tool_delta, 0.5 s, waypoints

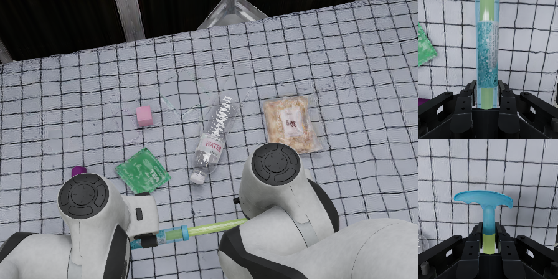R 94 1006 249, 0 100 0, 18 0 -98, 16. L -171 1000 200, 0 100 0, 18 0 -98, 28. Camera 1109, 0 92 39, 100 0 0

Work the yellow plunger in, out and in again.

R431500497500500500484 L500500500500500500472
